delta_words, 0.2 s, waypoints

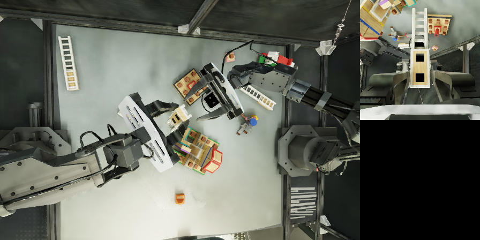R 150 468 11, -85 -18 -49, -52 19 84, 49. L 109 439 -7, 72 63 29, -52 21 82, 31. Camera 711, 24 97 -4, 97 -24 0

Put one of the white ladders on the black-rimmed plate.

R left 19 near 13 ccw 1 open 1 L tipaway 0 close 31
